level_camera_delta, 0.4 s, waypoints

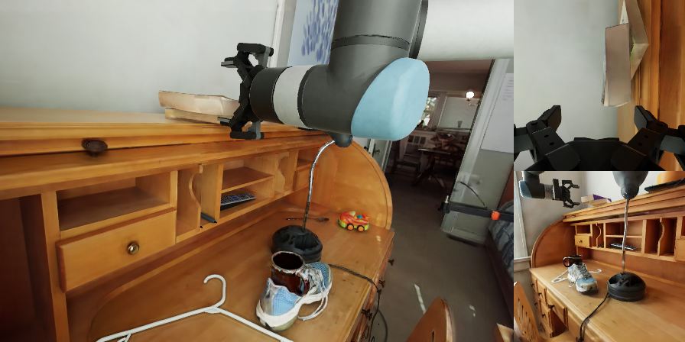R -58 -17 462, -67 0 74, 0 100 0, 85. Camera 465, 3 25 97, 99 -11 0

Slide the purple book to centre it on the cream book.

R429479513500527500499
